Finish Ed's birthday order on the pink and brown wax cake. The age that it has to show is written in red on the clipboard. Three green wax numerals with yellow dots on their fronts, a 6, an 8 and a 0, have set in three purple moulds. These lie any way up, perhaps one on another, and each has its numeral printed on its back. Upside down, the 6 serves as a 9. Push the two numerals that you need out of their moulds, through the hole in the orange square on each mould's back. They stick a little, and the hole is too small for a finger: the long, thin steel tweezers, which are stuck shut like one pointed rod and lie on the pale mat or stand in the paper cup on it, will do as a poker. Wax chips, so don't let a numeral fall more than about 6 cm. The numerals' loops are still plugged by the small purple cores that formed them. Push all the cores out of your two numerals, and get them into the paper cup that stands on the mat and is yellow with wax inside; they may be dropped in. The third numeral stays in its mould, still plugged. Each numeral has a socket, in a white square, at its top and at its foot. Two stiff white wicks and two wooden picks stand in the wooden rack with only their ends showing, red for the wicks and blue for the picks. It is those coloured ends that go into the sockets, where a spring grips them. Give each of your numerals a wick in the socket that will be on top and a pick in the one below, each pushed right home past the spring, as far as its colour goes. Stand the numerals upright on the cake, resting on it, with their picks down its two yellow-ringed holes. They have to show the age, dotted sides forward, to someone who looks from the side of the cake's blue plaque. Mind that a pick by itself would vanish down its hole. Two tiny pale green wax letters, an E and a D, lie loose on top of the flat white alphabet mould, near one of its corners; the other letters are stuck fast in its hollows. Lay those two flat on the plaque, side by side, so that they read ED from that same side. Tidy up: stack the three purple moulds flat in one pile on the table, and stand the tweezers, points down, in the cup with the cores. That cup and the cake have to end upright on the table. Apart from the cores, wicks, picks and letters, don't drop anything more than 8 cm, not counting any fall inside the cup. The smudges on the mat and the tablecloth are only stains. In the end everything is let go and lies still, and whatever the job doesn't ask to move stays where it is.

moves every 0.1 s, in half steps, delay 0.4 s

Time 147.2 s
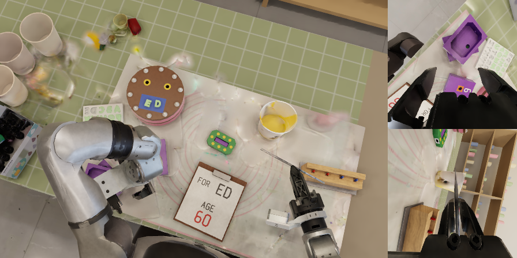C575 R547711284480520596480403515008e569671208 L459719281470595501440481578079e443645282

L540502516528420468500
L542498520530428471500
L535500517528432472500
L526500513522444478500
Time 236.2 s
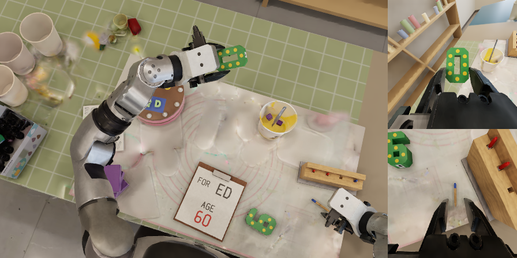C575 R570731265460587530561501579030e569674212 L511682335583543535522533408042e446679288

R500510500
R500512500
R500500500
R500500500500500500500
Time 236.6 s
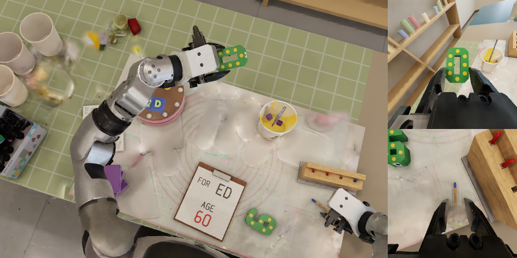C575 R570732265460587530561500579030e569675213 L511682335583543535522533408042e446679288

hold
hold
hold
R501504497
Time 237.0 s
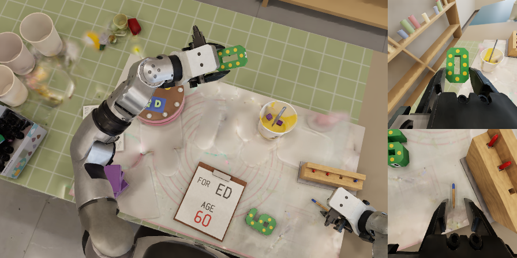C575 R570732265460587530560500580030e569675213 L511682335583543535522533408042e446679288

hold
hold
hold
hold
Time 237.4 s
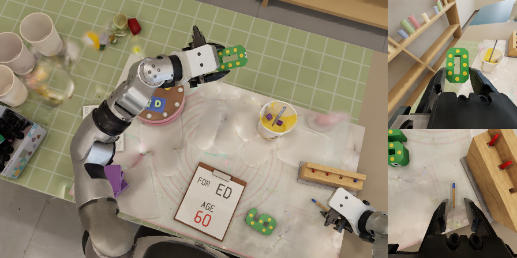C575 R570732265460586531560500580030e569675213 L511682335583543535522533408042e446679288

R499502498500500500470
R499502498500500500470
R500502500500500500482
hold
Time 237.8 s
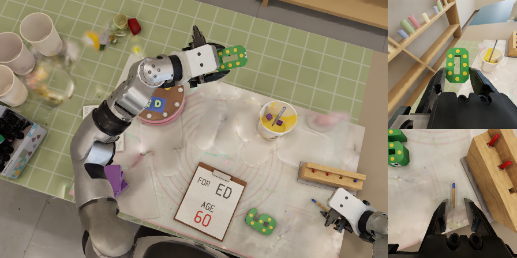C575 R570732265460586531560499580030e569675213 L511682335583543535522533408042e446679288

hold
hold
R500494500 L497504490495502499490
R500486500 L493506483487502498490
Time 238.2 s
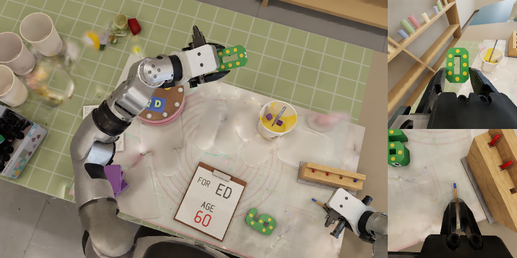C575 R570732265460586531560500580004e569675213 L511682335583543535522533408042e446679288

R496460505502498499497 L482510457468508497490
R490434510505494497497 L476514435453512495490
R471398530516482495497 L465518412438518492490
R453378546523470496497 L463520397428520491490
R437368559531460494497 L462518395427520489490
